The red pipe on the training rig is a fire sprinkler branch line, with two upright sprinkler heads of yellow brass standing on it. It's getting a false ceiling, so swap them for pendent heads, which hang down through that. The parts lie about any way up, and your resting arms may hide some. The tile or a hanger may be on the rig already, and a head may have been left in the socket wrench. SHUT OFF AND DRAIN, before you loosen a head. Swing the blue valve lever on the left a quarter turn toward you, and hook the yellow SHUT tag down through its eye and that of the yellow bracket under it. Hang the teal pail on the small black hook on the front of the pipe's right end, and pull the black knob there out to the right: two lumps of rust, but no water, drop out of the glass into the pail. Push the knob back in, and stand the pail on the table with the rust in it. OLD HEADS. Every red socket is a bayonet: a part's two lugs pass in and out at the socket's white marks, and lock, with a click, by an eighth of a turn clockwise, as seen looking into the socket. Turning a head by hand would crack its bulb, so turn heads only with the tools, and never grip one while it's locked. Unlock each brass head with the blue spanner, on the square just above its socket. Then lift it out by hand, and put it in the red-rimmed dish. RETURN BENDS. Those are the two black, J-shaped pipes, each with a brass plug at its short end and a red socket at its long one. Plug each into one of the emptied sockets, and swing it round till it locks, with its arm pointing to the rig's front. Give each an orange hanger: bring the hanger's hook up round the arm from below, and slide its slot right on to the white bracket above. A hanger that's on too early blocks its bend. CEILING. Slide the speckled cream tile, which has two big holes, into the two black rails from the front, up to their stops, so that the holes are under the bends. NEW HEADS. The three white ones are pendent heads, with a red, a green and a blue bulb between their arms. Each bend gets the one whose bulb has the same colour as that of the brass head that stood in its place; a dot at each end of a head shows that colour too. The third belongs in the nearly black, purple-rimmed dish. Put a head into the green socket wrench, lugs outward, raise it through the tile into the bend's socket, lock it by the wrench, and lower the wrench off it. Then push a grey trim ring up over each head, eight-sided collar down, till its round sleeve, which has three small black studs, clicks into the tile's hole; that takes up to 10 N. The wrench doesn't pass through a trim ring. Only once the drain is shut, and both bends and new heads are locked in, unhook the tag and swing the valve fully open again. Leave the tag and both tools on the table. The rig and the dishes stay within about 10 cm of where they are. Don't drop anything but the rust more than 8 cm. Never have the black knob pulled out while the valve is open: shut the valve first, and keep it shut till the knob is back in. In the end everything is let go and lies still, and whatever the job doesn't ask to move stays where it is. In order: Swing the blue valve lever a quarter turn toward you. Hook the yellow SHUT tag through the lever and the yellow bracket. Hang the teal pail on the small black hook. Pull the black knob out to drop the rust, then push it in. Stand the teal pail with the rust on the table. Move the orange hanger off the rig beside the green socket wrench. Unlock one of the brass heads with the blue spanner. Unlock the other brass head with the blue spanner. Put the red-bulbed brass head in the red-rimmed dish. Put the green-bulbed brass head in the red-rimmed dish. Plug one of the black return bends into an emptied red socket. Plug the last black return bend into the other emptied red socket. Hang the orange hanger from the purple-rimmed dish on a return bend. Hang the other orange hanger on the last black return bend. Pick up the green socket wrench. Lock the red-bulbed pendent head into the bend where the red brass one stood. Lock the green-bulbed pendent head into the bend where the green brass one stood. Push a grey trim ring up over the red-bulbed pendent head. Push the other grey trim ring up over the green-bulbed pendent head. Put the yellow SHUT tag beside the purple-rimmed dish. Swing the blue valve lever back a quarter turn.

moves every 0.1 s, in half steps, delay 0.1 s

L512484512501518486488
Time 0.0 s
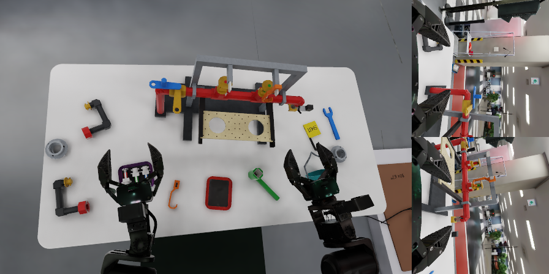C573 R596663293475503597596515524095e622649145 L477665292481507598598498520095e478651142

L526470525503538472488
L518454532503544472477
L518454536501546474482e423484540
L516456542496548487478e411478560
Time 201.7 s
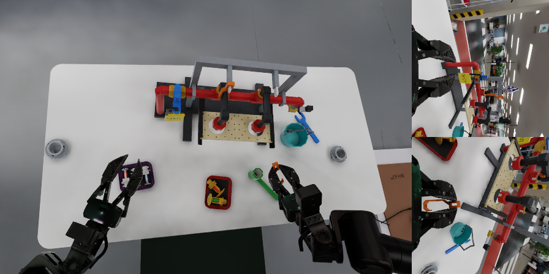C573 R583683275490560579594479528016e669623201 L481667279538511592593500462029e424604172

R423440508525504529490e466554477
R423438508527504532490
R423440508525504529490
R425444508523504527490
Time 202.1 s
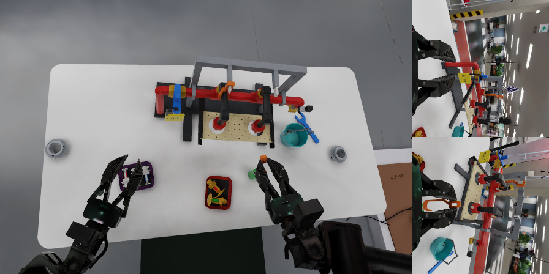C573 R568668278482539590597494522016e662633198 L481667279538511592593500462029e424604172

R425442510525504527490
R439446521524506523490
R450452529524506521490
R474454550526512513490e441538499
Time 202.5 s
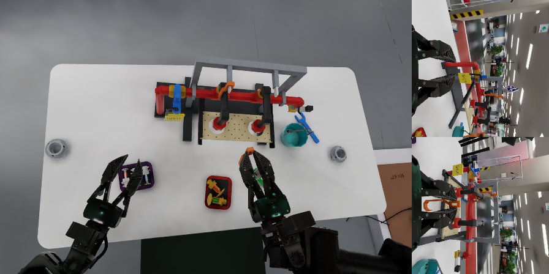C573 R554655282480517597598509519016e651643198 L481667279538511592593500462029e424604172

R494460564524518505490e442532505
R519462581522524500490
R532464590523526496490
R541468585521522496490
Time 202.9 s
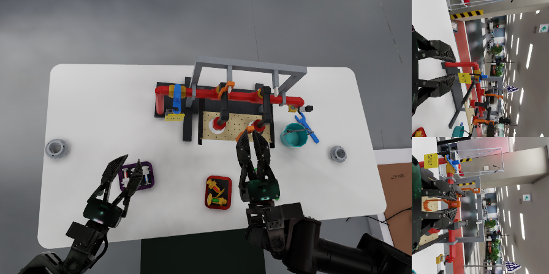C573 R554646295492499600599509508016e640648200 L481667279538511592593500462029e424604172

R543472573517518497490
R543480553513514496490e487504506
R536484535509510498490e494504497
R529498518502506500490
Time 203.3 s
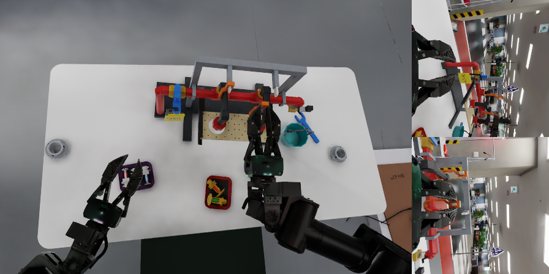C573 R562641308504487599600506497016e636649204 L481667279538511592593500462029e424604172

R521500508
R514502503
R506500501
hold
